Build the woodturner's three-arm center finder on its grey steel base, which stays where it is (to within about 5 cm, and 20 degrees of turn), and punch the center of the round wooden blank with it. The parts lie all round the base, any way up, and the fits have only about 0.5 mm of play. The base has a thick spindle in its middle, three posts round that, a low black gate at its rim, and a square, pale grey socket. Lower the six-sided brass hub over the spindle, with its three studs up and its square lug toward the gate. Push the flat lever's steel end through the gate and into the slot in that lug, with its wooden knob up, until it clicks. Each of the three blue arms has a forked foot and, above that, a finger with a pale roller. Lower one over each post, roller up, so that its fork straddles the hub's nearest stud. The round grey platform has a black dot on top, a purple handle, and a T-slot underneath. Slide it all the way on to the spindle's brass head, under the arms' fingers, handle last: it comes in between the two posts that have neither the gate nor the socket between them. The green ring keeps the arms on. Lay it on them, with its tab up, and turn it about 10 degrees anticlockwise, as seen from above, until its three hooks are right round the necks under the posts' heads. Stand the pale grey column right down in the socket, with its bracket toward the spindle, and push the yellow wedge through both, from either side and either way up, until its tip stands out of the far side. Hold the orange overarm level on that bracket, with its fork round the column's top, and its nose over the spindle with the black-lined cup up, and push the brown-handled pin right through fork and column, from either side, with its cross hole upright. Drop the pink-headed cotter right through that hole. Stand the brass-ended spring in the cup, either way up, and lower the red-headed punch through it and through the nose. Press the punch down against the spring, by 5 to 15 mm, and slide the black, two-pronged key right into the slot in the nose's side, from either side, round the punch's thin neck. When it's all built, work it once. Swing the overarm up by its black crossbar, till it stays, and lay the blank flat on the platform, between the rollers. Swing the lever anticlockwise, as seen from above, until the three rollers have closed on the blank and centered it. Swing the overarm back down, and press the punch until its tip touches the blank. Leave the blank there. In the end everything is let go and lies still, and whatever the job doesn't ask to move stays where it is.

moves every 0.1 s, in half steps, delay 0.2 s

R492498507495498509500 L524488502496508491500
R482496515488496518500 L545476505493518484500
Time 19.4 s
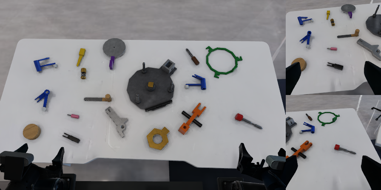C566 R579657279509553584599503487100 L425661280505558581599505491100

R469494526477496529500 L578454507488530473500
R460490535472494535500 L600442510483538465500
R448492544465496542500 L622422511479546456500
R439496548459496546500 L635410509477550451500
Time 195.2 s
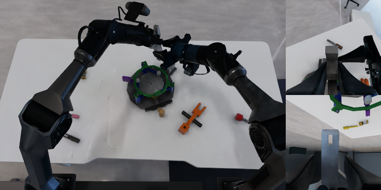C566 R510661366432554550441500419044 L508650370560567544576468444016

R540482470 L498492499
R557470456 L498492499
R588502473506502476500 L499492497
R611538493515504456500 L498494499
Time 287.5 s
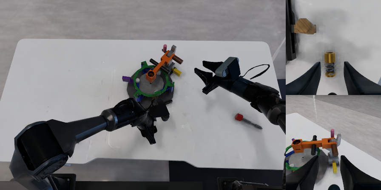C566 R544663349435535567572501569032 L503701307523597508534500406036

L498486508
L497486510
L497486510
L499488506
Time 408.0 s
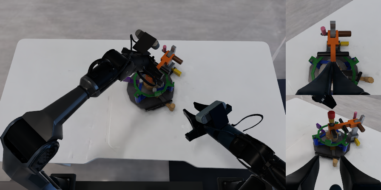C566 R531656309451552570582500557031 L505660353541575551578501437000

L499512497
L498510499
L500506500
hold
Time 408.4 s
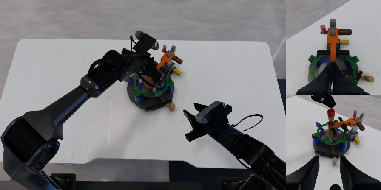C566 R532657308452554570582500557031 L505661352541576551578500437000

hold
hold
hold
hold
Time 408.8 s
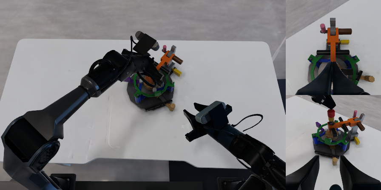C566 R532657309452553570582500557031 L505662352541576550578500437000

L503506499
L505512498499502502500
L504514497
L503516499
L503516499
L502516501
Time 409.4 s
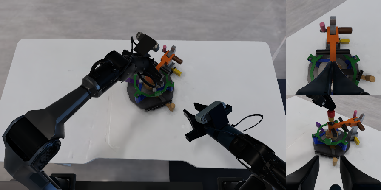C566 R532657309452553570582500557031 L505664352540577550577501437000

L500512500
L500514500
L499520497
L499522497
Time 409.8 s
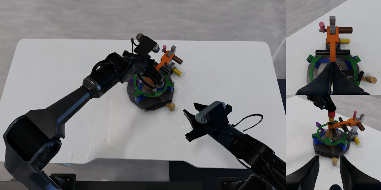C566 R532657309452553570582500557031 L505665353541576551577501437000

L499522497
L497520496
L497522496
L498520495
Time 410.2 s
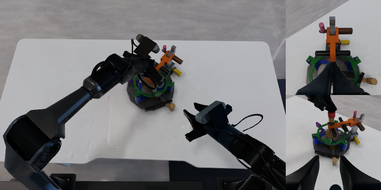C566 R532657309452553570582500557031 L506665353542575552577500437000

L497520494
L497520494
L496520495
L497518496
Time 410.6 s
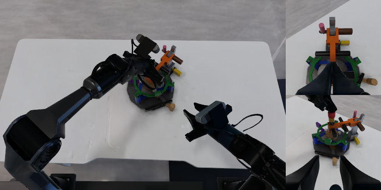C566 R532657309452553570582500557031 L506666353542575552577500437000

L497514496
L497514496
L497514496
L497512496
L497512496
L497506498
L495500497
L496488495
L497474496
L499462497
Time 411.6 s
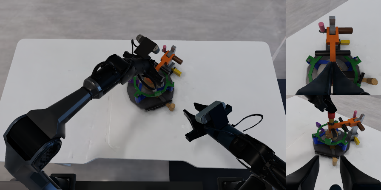C566 R532657309452553570582500557031 L506666353542575551577500437000

L500450500
L502448501
L501448503505500496500
L504452505508500493500
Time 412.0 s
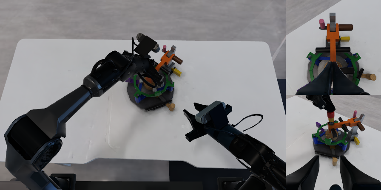C566 R532657309452553570582500557031 L504665352538579548577501437000

L507452508509500491500
L509452509512500491500
L509452509512500491500
L509452509512500491500
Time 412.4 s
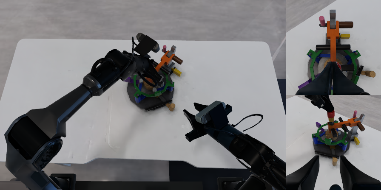C566 R532657309452553570582500557031 L504665351537580547577501437000

L509452509512500491500
L507456508511500492500
L506462506508500493500
L504474505506500494500
L502488501
hold
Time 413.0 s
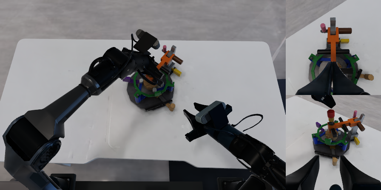C566 R532657309452553570582500557031 L505659353540577550577501437000

hold
hold
hold
hold
